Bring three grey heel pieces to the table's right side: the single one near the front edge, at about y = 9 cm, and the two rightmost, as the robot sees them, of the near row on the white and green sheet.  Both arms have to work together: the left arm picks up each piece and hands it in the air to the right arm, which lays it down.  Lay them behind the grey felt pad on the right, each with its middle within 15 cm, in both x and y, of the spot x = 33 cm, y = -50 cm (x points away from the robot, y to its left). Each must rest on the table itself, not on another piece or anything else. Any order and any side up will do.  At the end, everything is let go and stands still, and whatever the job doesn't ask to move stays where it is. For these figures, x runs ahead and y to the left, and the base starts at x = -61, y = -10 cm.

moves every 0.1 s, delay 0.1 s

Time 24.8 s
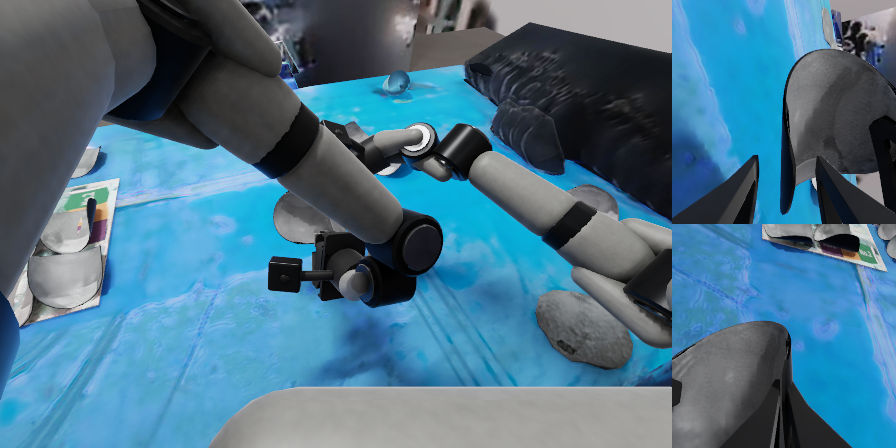C546 R487594362416553490470470591004e588571296 L492605344456540581507412547036e468513303

R538506515497507500500 L469491486503491494500
R549509517493513499500 L455499501505484489500
R550510517489520499500 L442503509506478487500e464491486
R546507516488524500500 L446505505505478486500e466492485
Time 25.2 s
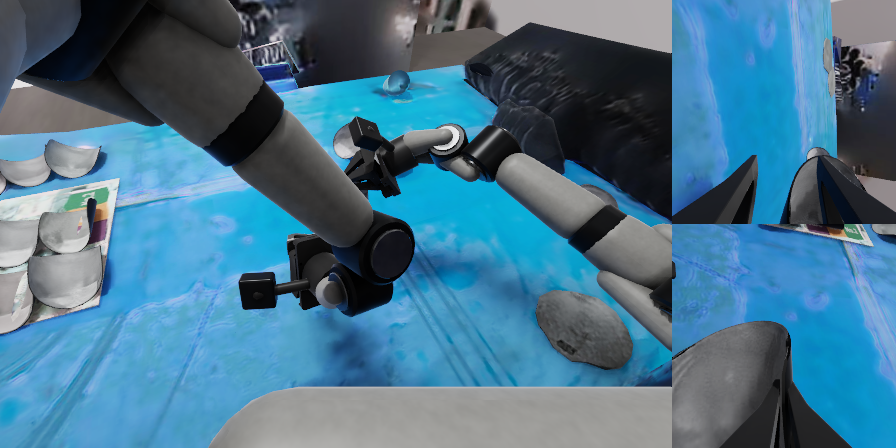C546 R502596369415553497482475595004e593570293 L479603339449541576491410542037e463506298

R542506515489524500500 L452503506505480485500
R543507515489524500500 L451502507506479485500
R544507515488525500500 L448504505505478486500
R543506514488525500500 L449504506505478486500
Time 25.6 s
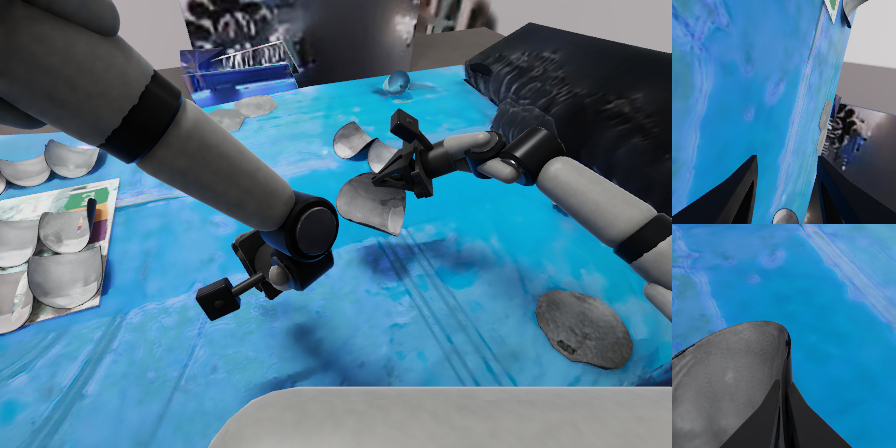C546 R522599377419554521521493598004e602569287 L458605341437549560458413527037e447504290

R543506514488524500500 L448505507506478485500e459508477
R542506515489524500500 L448505506506479485500e459511476
R542506515489524499500e501507495 L447506505506478485500
R541506514488524500500e498509498 L447506504505478486500
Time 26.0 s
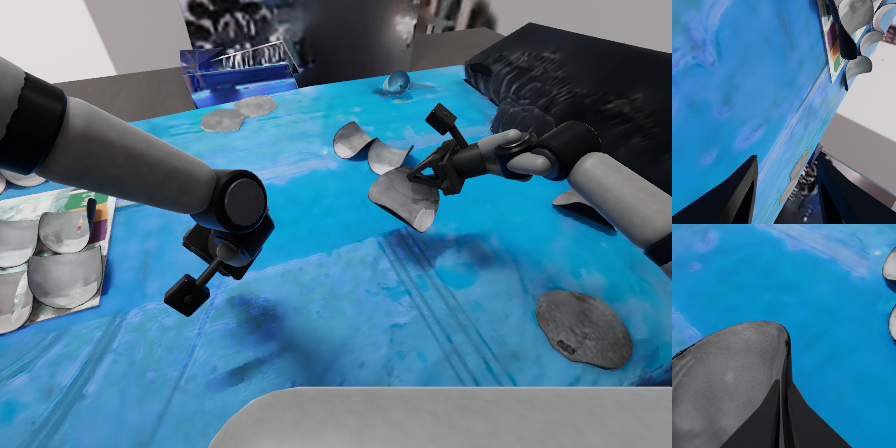C546 R538601383429559537550506586004e604569284 L441607344433557547439421508037e436506283

R539506515489524501500 L450505506505478486500
R537506515489524501500 L451505506505478485500
R541508515488525501500 L450506505506478485500e481510484
R539506515488524501500 L449506504506478486500e482511486
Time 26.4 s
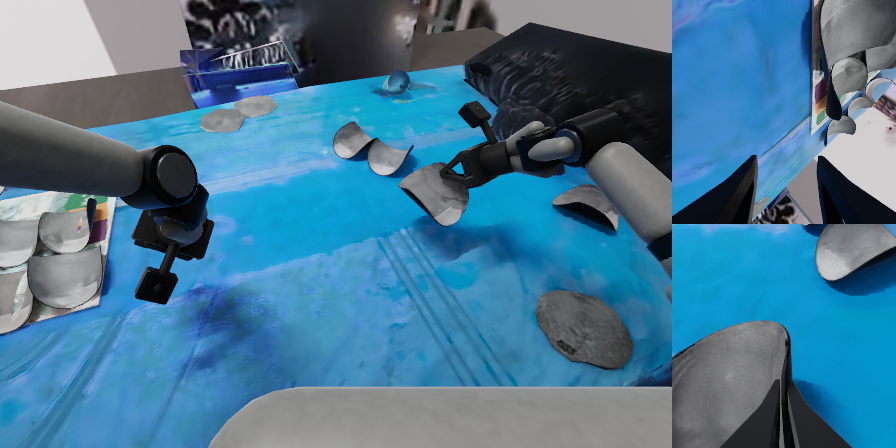C546 R558604390447568551580519557004e601572285 L419608347434569530425438478037e428508276

R538511516489524501500 L448508502504480486500
R536513517490523501500 L448508501503481488500
R527527513493515502500 L459505502502488492500
R518540510496508502500 L470504503501495496500
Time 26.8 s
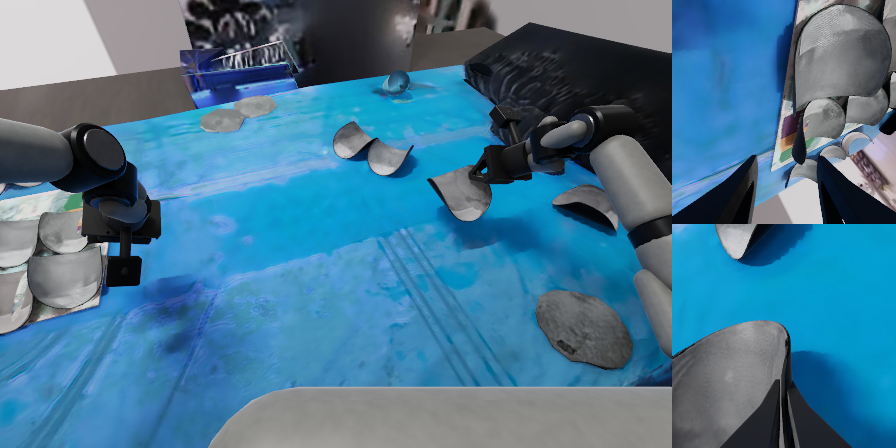C546 R573611396462575555592525529004e596575289 L401610349439577520424451458037e424511273

R508538505 L486504500
R500530500 L495502501
R495518501
R497514502 L502501501
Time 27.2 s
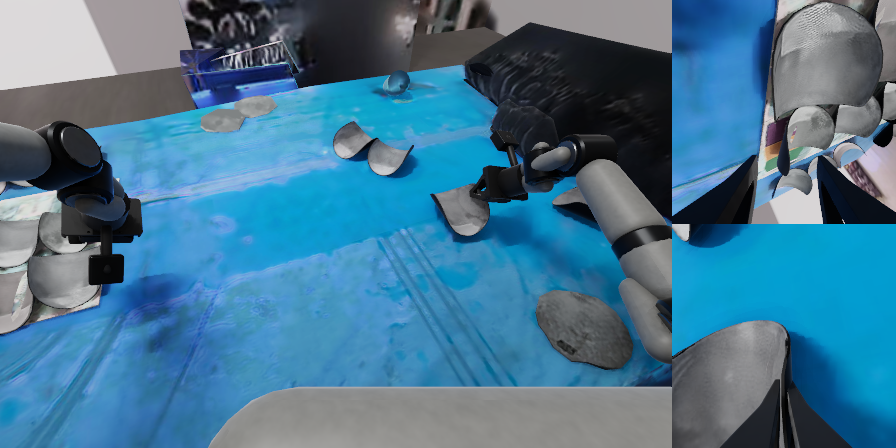C546 R577624397465576554594527523004e594576290 L395611349440578518424453455037e423512274

R498508500 L502501501
R497503500 L502501501
R496500500
R497499501
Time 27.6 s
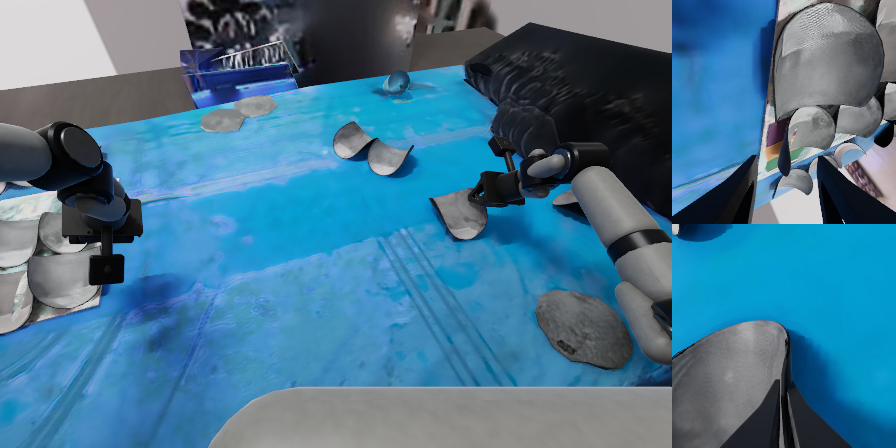C546 R577627397465576555594527523004e593577290 L395611349441578518424453455037e423513274

R497499501
R497499501
R498500500
hold
hold
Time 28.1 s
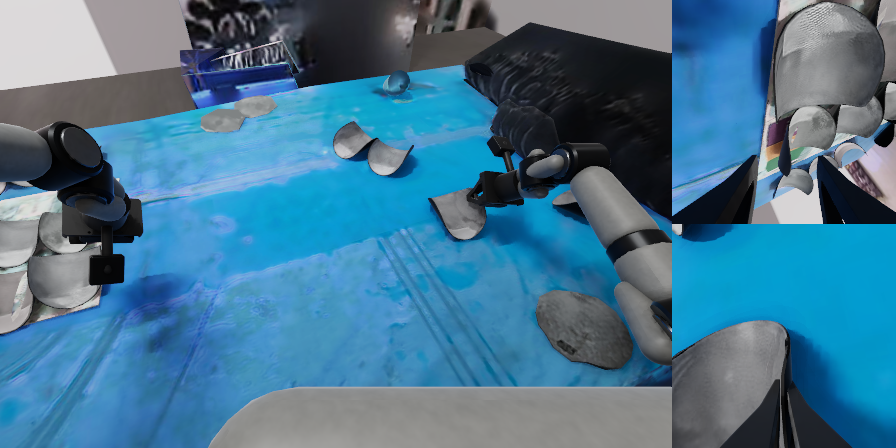C546 R576627398464576554593527524004e593577290 L395611349441578518424453455037e423513274

hold
R500500500501500500525 L497509503499501502500
R500500500501500500525 L493518506498501505500
R503495495500500500519 L486530508496502508500
R506488492500500500506 L482536510494504510500
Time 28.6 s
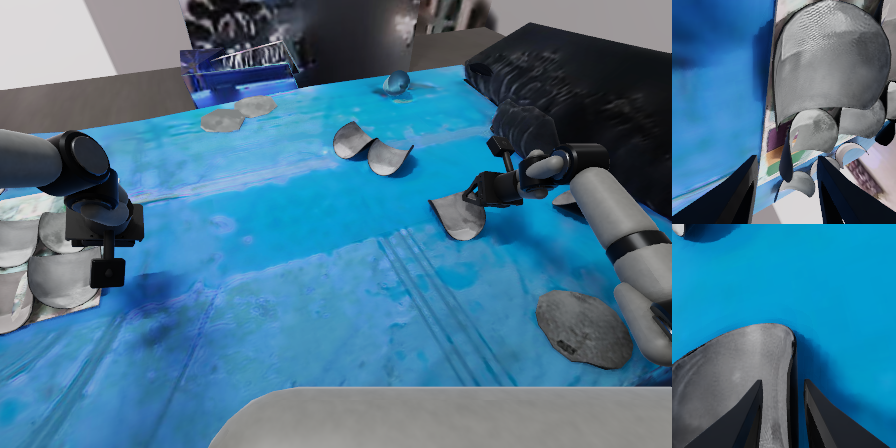C546 R576627397464575555593527525029e594577289 L392617350437575517426447458037e424517278

R512476487500500499510 L481533508496502506500
R516469484500501499508 L484529505
R513460488500501499505 L486520504500500500488
R508457491 L486515502500500501488
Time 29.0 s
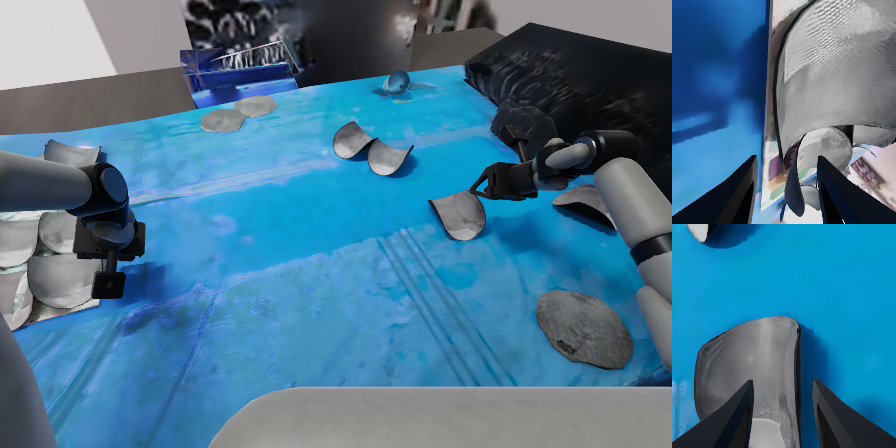C546 R580615392463575555593527525038e598577286 L384628352433572515428442462033e426526285

R504462495 L495509502500500500474
R503466499 L499504503501500500481
R503482499 L501500503501500500492
R502493499 L501499502501500500495
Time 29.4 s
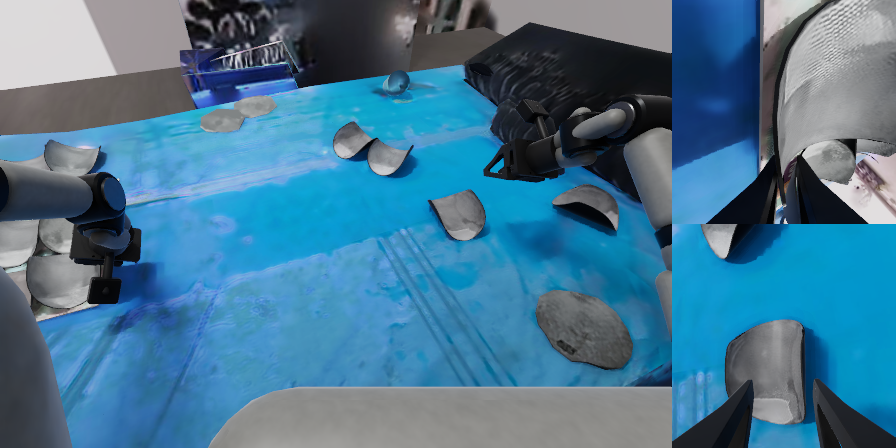C546 R580604391463575555593527525038e599574287 L383630352433572515428441462012e426528286

R502499499 L501500502500500500495
R502499499 L500500502500500500495
R502499499 L501500502
R502499499
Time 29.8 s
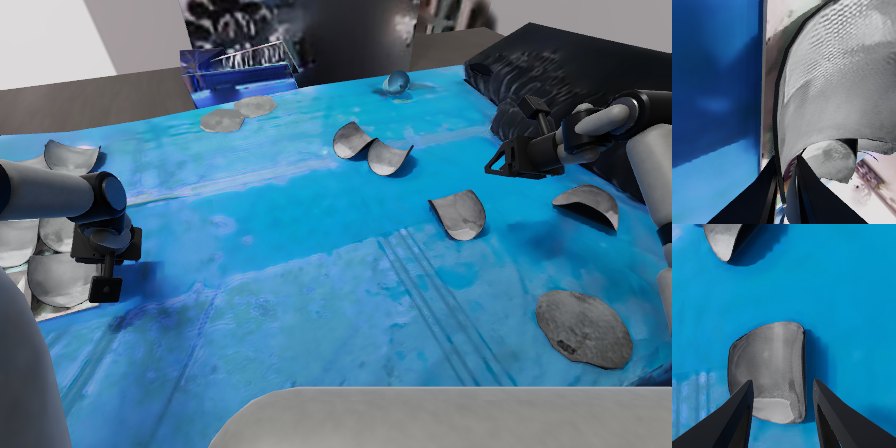C546 R580603391463575555593527525038e599574287 L383630353433572515428442462012e427529287

hold
hold
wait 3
R491494497501498500500 L503490499
R482488494502496500500 L507482497
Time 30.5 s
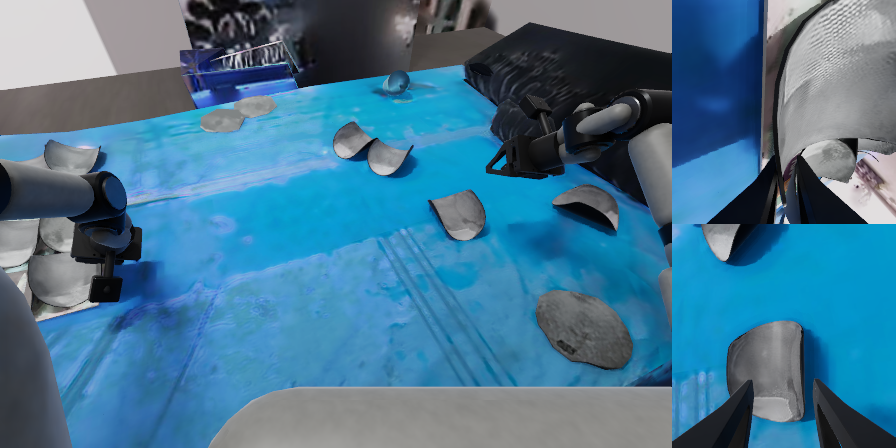C546 R580602391464575555593526525038e600574286 L383630353433572516428442462012e426527286

R471482492506487500500 L512466493
R467481491509480501500 L512454489
R466484489510476500500 L523451489501505504490
R470486488510477499500 L535452492501512506490
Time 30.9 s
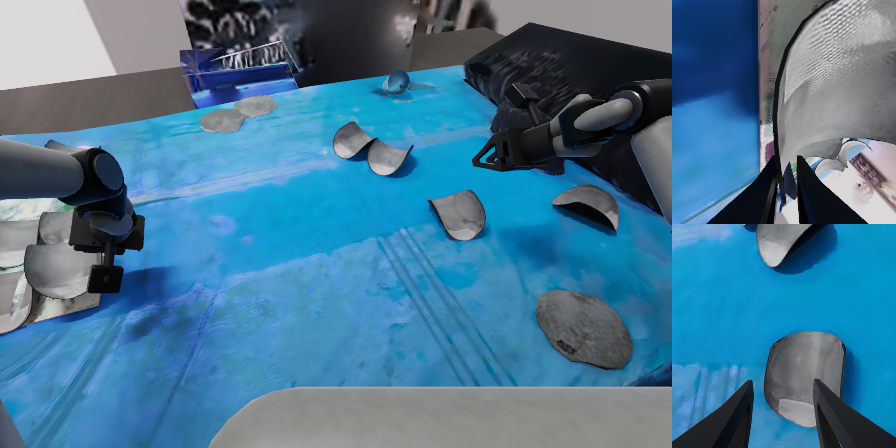C546 R569594388452570553586524545038e603571284 L390618351433572517428441463012e425519281

R468489488511477499500 L545471494499519508490
R467489489511476499500 L545484498499523510490
R466493487511476499500e510484495 L546494497499524510490e499494493
R466493487511476499500 L549498498499524510490e500498497
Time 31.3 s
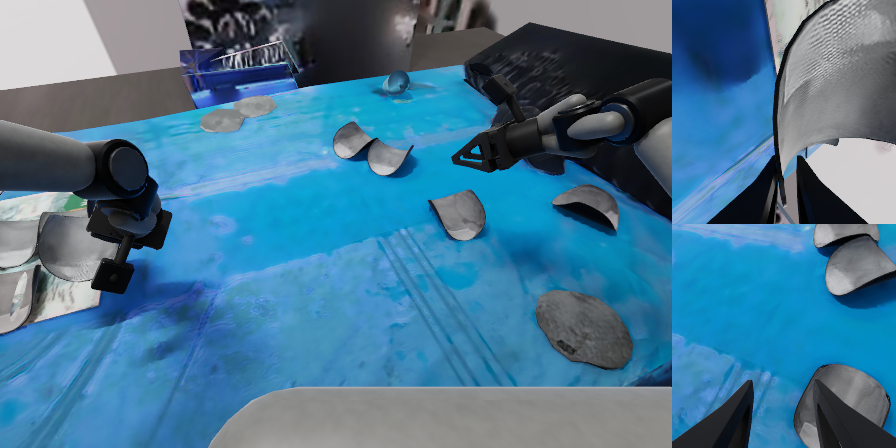C546 R553590382434561543563513577038e610565280 L410608349432564537428431488012e426510275

R466490488512476499500 L550498499499524510490
R465491489511475499500 L547500497498524511490
R463494487511475500500 L552499498498525510490
R463494488511475500500 L554497501498525510490
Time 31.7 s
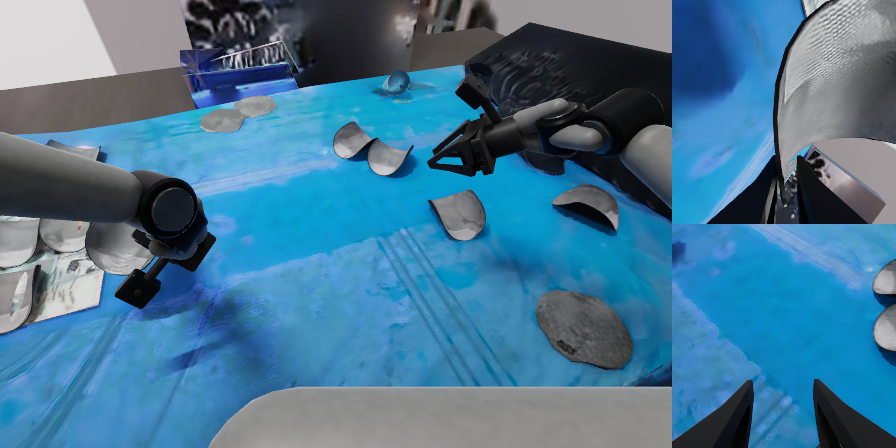C546 R541586377423556531537500593038e610562280 L427608349439557555437423509012e427509276

R464495488511476500500 L552498500498525510490
R462494488511476500500 L552499499498526510490e505506511
R463493488511475500500 L552499498499526510490e504508511
R462494488511475500500 L552501497499524510490
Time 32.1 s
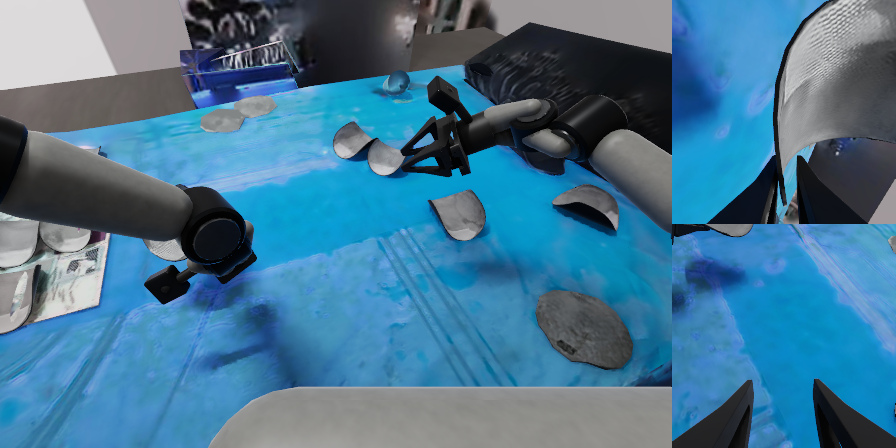C546 R525584372416553509500483599038e605564285 L451607350457550575458415532011e432509282

R461494488511476500500 L551503495497524510490
R459494487511476500500 L554502496497526510490
R464494489507483500500 L554499498498526510490e513506516
R469495490504491500500 L554499497499525510490e514507516
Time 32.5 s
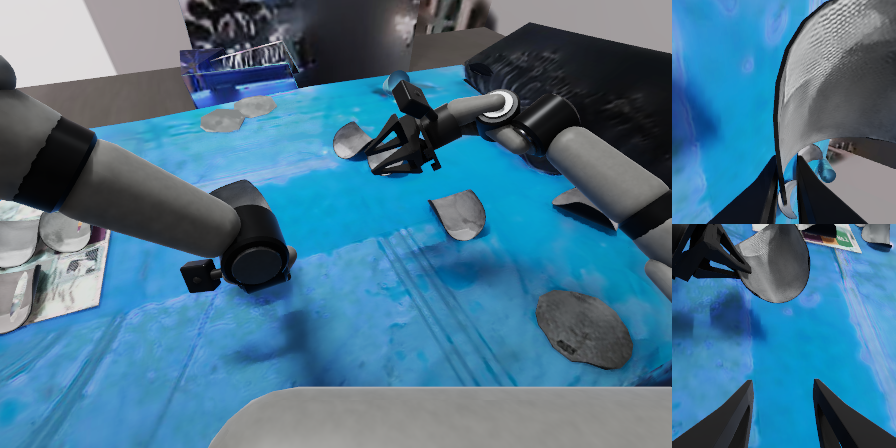C546 R512582367415552493475471592038e599566291 L468607350475547584481412544011e437510288

R483498494502496499500 L554502496498523508490
R494501497 L555503494497522508490
L545502495498514506490
L535499497500507503490
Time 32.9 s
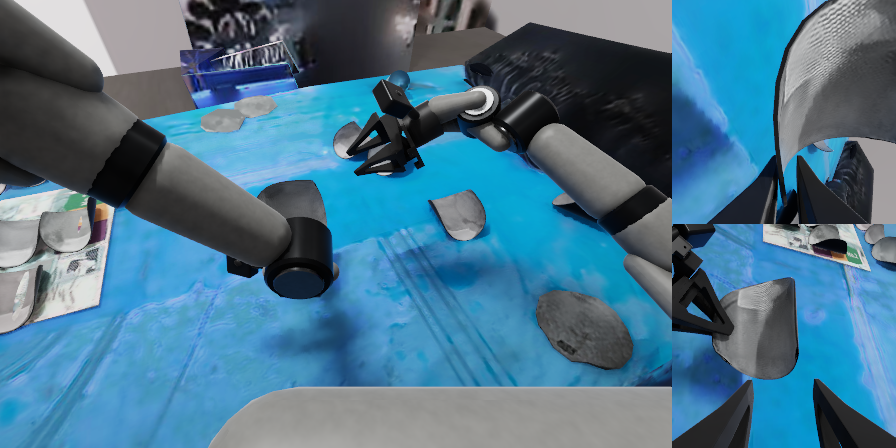C546 R506581365415552490470469590038e596566293 L489608349495548588505413548011e444512294

L518499499
L503501500
L496501501
L496500501
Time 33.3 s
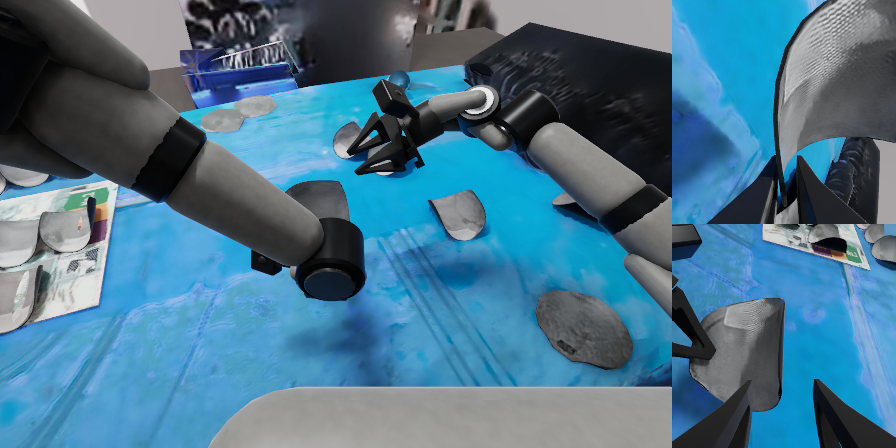C546 R506581366416553490470469590038e596566293 L497608348499548588508413548011e449513297

L496500500
L496500500
L497500500
L497500500
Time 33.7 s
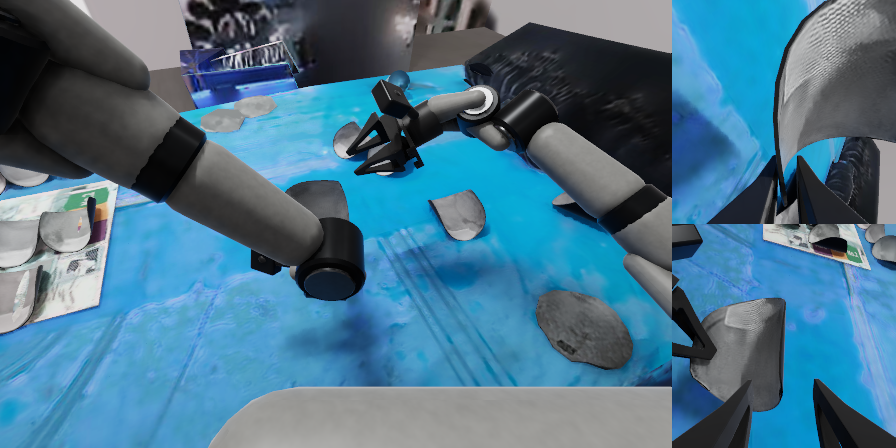C546 R506581366416553490470469590038e596566293 L497608348499548588508413548011e449513297

L498500500
hold
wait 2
R494506499498500500500
R487512498497501500500
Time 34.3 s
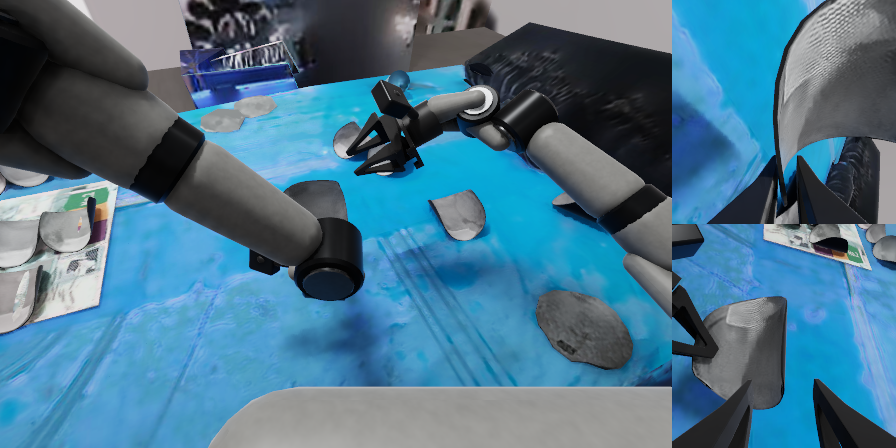C546 R506581365416553490469469590038e596567294 L496608348498548588508412548011e448513297

R478520498495502500500
R474524499494503500500
R476523499496502500500
R480518500
